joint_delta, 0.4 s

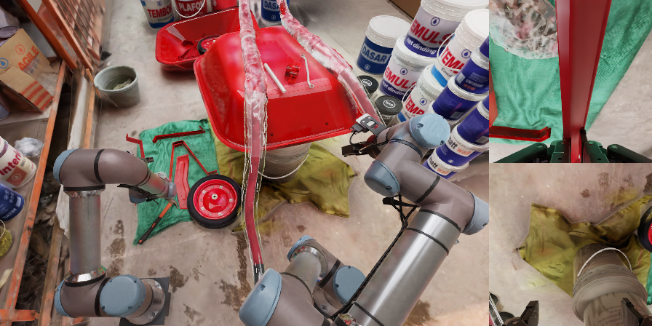R joints 45 -126 110 -93 -70 -42, 375 -413 609, 47 3 -88, -3 100 2, 87. L joints 88 -34 108 -208 -75 -14, 718 534 113, 69 23 -68, -32 95 0, 11. Camera -102 -20 1275, 56 -2 -83, -3 -100 0

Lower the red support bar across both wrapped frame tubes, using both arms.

R500500500500500500501 L499493504502500500489
